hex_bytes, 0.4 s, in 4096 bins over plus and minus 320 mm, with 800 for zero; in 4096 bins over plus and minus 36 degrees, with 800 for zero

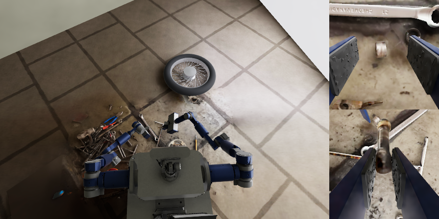R -5 1429 615, -55 83 5, 8 -1 100, 15. L -162 1533 606, 21 97 15, 61 0 -79, 52. Camera 1600, 0 87 49, 100 0 0

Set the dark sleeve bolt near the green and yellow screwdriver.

800800800800800800FFF7B17F282F82980375E663
